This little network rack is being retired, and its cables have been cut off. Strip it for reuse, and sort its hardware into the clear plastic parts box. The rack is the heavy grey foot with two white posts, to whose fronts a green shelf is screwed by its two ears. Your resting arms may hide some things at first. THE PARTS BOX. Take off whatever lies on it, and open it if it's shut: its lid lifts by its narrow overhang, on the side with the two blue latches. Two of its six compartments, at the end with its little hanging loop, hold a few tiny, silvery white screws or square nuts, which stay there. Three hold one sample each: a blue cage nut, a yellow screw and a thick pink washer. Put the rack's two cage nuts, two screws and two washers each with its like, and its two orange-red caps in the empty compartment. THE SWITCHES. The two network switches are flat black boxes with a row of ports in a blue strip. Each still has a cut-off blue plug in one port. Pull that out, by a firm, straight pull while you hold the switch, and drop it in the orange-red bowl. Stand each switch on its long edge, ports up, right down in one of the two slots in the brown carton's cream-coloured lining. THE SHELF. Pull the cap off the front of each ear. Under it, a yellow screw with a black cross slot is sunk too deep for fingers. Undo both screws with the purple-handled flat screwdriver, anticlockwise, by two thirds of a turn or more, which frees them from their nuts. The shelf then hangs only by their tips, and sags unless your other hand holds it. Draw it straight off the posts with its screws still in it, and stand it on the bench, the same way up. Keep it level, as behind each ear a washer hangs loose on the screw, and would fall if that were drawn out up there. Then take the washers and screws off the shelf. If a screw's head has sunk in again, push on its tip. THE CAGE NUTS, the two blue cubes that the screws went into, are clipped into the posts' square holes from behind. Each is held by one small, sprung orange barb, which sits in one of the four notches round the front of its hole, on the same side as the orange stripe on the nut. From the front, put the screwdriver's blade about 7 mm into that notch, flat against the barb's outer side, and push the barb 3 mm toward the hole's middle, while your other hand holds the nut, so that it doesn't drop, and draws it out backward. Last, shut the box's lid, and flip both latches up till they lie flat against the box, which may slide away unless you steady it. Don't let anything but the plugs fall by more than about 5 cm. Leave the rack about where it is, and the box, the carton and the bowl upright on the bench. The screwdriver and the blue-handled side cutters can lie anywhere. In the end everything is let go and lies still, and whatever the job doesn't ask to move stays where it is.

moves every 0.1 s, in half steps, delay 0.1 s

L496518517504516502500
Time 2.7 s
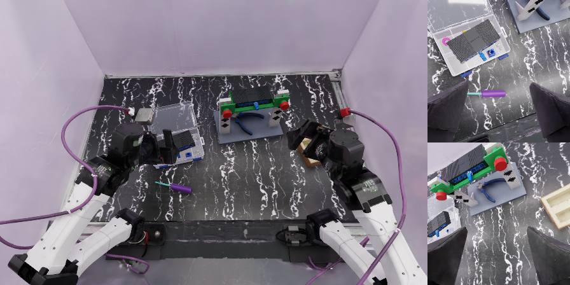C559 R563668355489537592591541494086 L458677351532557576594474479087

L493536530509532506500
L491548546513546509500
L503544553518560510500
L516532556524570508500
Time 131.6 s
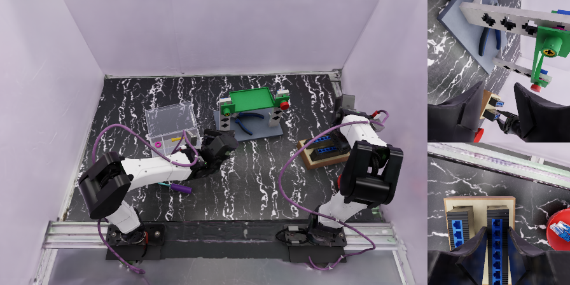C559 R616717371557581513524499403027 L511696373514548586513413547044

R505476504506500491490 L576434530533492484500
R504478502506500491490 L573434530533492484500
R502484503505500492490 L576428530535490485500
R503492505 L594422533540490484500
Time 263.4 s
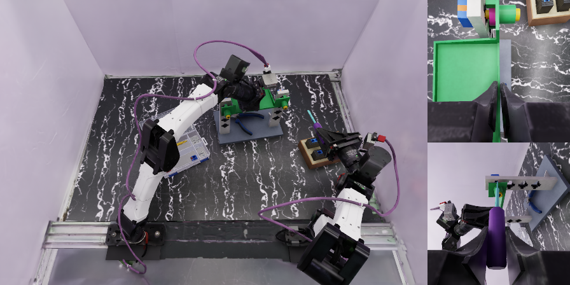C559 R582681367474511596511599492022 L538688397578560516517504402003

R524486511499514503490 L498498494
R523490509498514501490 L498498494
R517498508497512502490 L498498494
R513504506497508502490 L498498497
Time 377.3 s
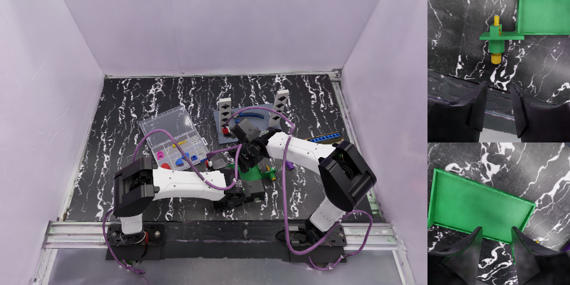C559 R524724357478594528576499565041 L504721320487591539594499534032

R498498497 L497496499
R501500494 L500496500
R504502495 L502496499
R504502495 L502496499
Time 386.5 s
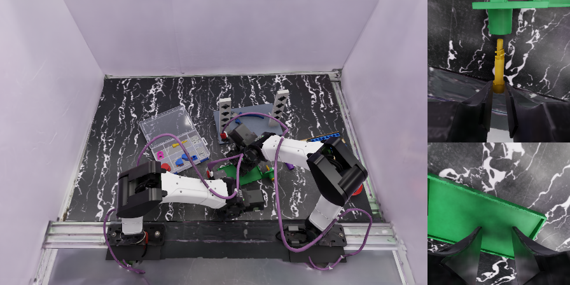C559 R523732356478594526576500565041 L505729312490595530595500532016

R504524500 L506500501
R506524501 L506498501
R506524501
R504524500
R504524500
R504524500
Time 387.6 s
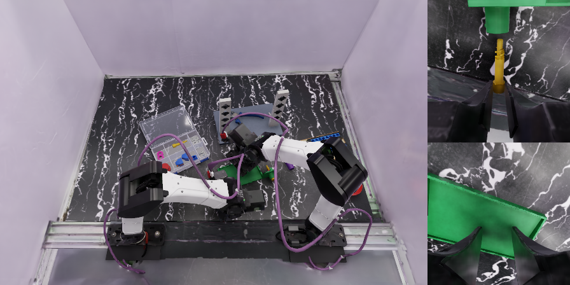C559 R523732356478594526576500565041 L506729312490595530594499534015

R519434500487512491500 L452402514498492501490
R540444496480518487500 L431424541499510503490
R559460489472526482500 L421450562499526506490
R564482485472526482500 L430478561498530508490
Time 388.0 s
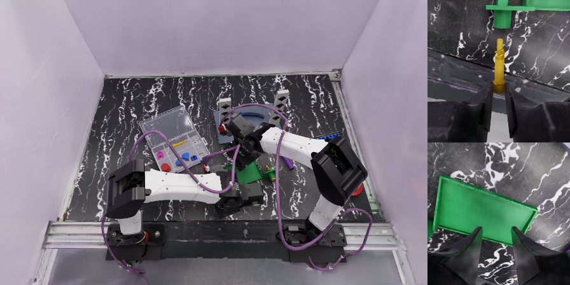C559 R522723358481595523577500564041 L504717314493595530593496536015

R572498483468528480500 L425500561499540513490
R573504480464528478500 L434508561499548510490
R561502485469524482500 L446506553500544504490
R564500488469528482500 L447500562501546502490
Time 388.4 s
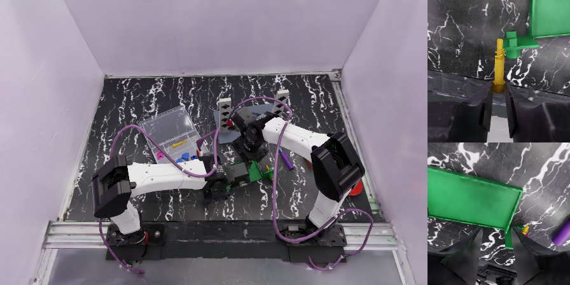C559 R531721358491599512584501554041 L494716324493595530597500523015

R566498484468528483500 L449498565500552500490
R557498485472526485500 L456500554500548500490
R555498486473524484500 L450502560501550502490
R550496482474520486500 L451502562500554500490
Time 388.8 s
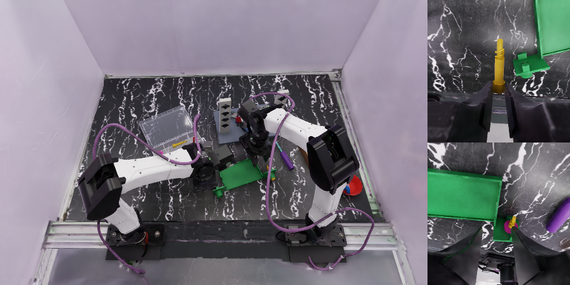C559 R538721359498600502590501544041 L487716334497595530600501506015

R541496483478518488500 L458502553500548500490
R538496485482516490500 L453502560502548499490
R533496484485514491500 L454502562502554499490
R526496486486512492500 L459502552502548499490
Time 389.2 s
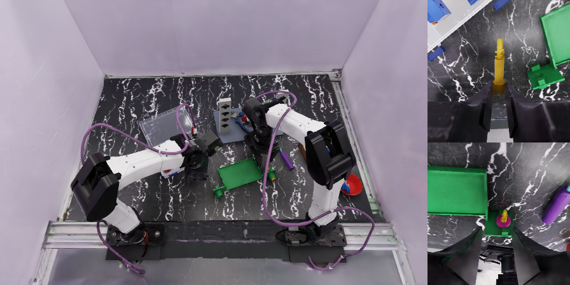C559 R542720359503600494592500539041 L480716342502596529599502487015

R520498487489510493500 L455502559502550499490
R519498488491508494500 L454502562502554499490
R516500488492508495500 L462502552501548497490
R514498489493506497500 L459502562502550499490
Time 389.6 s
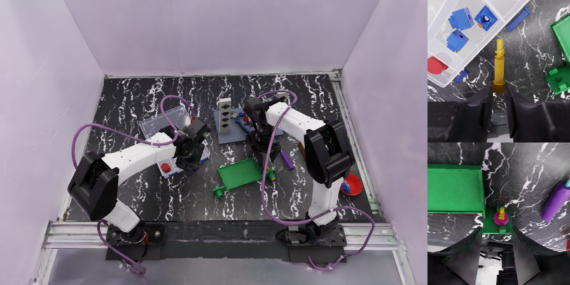C559 R543720358504600491593499537041 L473716351507596527595502469015

R515498490493506497500 L461504565503554498490
R514498491495506496500 L469504560502550496490
R509500492496504498500 L465500572502550496490
R504500495 L467496575504554495490
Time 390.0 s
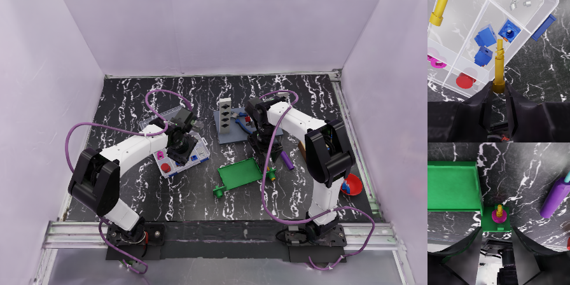C559 R544720358505599489594499535041 L466717359511597524588502452015

L474496568504548495490
L469500560502546496490
L476500548502542496490
L478500544500540496490
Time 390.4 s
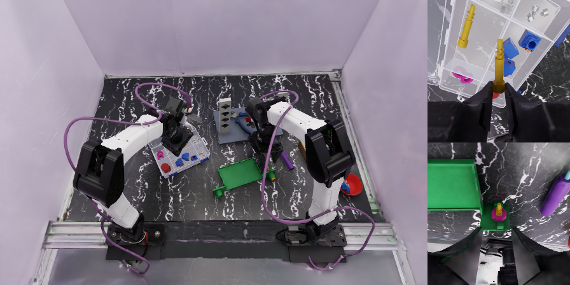C559 R545720357505599489594499534041 L460717369515596522577502437015

L478498540500534496490
L487500525500526496490
L489500516500522496490
L491500513500520496490
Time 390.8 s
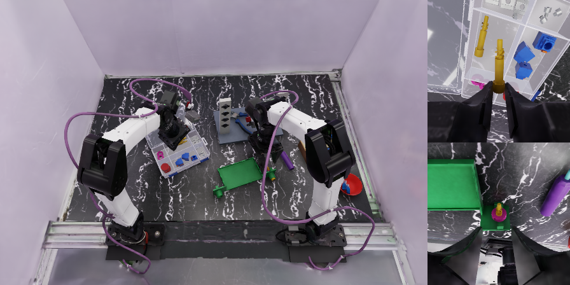C559 R545720357505599489594499534041 L457717374518596520569502427015

L489500516500518496490
L490500521500516496490
L491500515498514494490
L492500514498514494490
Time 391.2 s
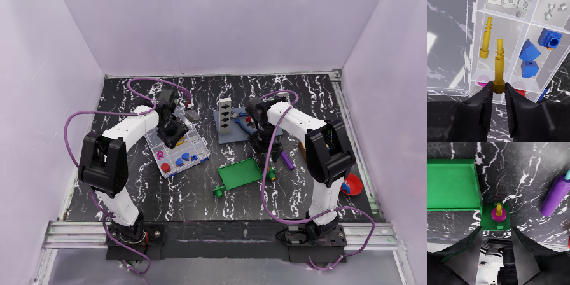C559 R545720357505599489594499534041 L456717376519596519564502423015

L492500514498514494490
L496500512498512494490
L498500508500510496490
L499500503498506494490
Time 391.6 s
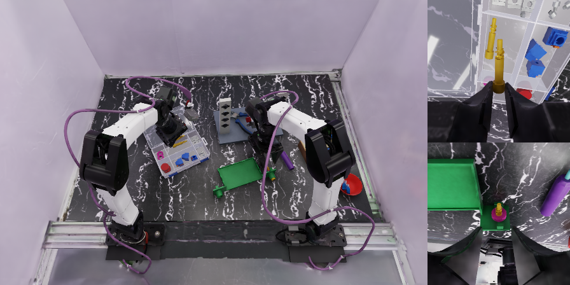C559 R545720357505599488594499534041 L454717378520596518561502421015

L499500503498506494490
L501500502498504494490
L499500503500504496490
hold
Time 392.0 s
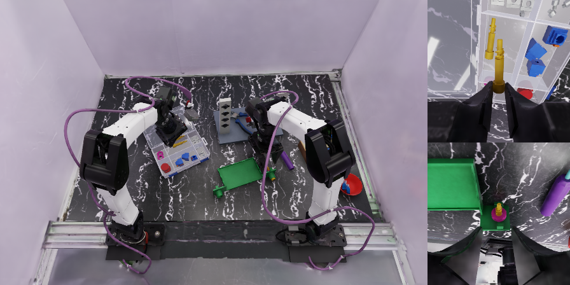C559 R545720357505599488594499534041 L454717378521596517559501420015

hold
hold
hold
hold
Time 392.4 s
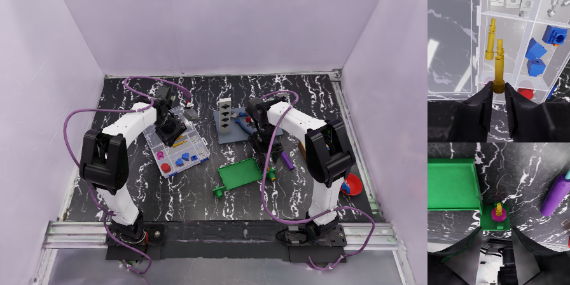C559 R545720357505599488594499534041 L454717378522596516558500419015

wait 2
R506510494494502499500 L502514499
R509518487491504496500 L502528499500502500490
R510524486491502496500 L502546499
R506528487492502498500 L501560497
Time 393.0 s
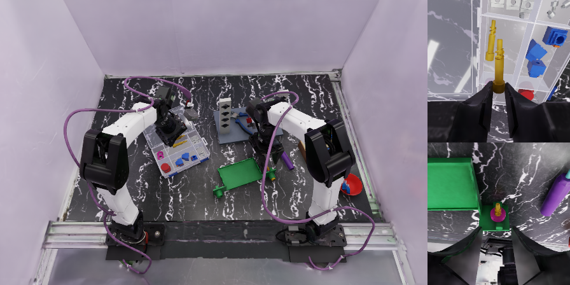C559 R546721356506599487594499534041 L455718379523596517558501419015

R502520492 L499554491
R500522496 L500546493
R499526498 L501534497
R498524497 L501528497
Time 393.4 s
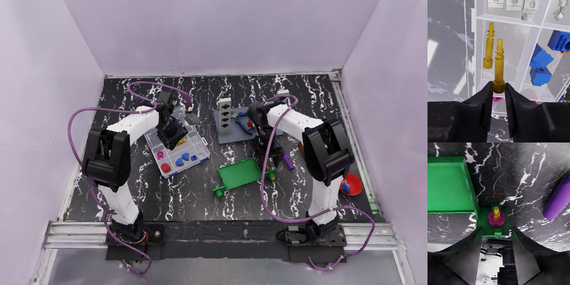C559 R547724354507598484594499533041 L454724379522596516558500418015

R497524499 L500528496
R497522499 L499526491
R498522497 L499524491
R498522497 L498524489
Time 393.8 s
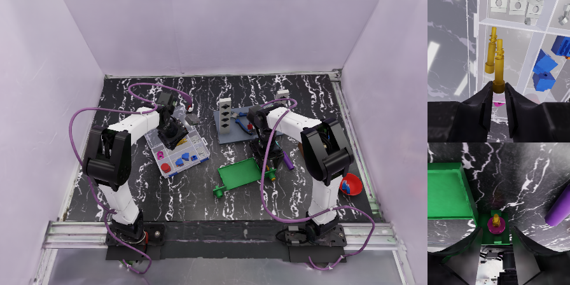C559 R547727354507599484594499533041 L455725380523596517558501418015

R498522494 L498522489497500499514
R498522494 L499520487497500499508
R498516494 L499518487496500500506
R498510497 L496518486
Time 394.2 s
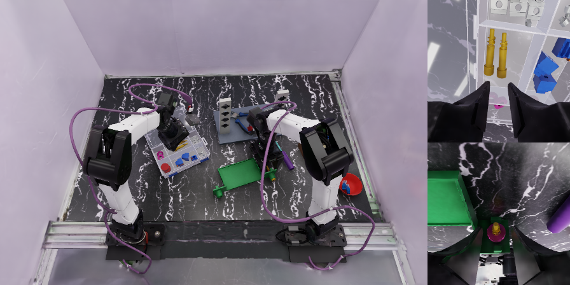C559 R547730354506599485594499533041 L455726380523596518558501418024

R498506497 L496518486
R498504497 L497516488
R498504497 L497510492
R498502497 L499504498
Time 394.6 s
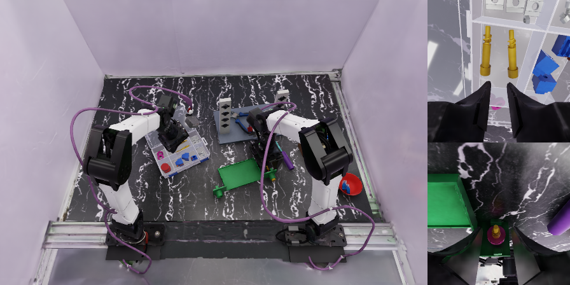C559 R547731354506599485594499533041 L455728378523596516558500418022

R498502497
R498502497
hold
hold
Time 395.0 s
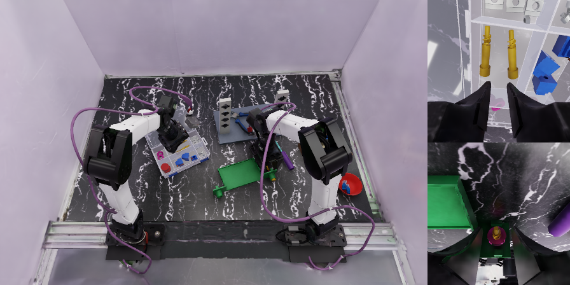C559 R547731354506599484594499533041 L455728378523596516558500418022

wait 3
R501498494499500498493
R502498492499500498493
R503498493499500498476
R503498493499500498481
R504498495499500498486
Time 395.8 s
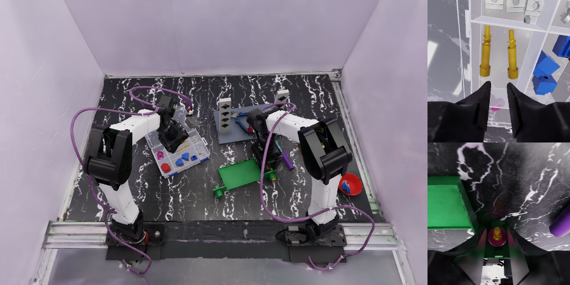C559 R547732353506598484595499532028 L455728378523596516558500418022

R504498495499500498492
R504498495499500498492
R504498495499500498492
R504498495
R502498496
R503498498
R503498498
R503498498
R503498498
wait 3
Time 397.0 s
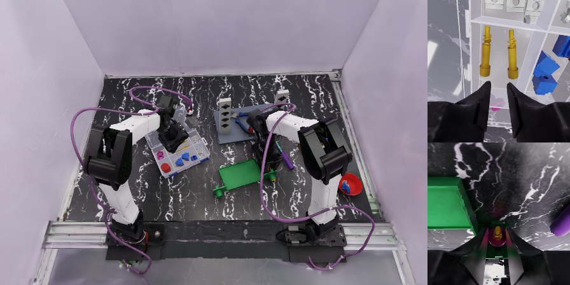C559 R547732353507598483595499532025 L455728378523596516558500418022

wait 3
R496498509 L500470500
R494498516 L499440498
R492498517 L500432500
R490498525 L491414513506494494500
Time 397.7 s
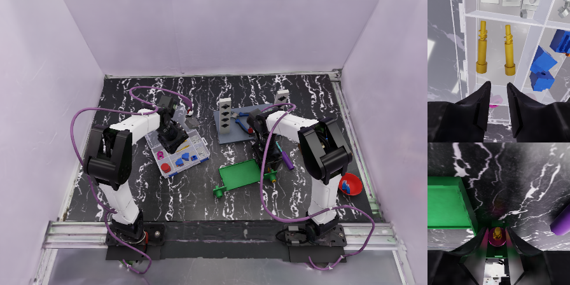C559 R547731352507598482595499532025 L454727377522597513558498418022

R487502532 L481408515510488489500
R486502537 L469420515509478480500
R483504541 L467432516508468471500
R483504541504498502490 L470450516508464464500
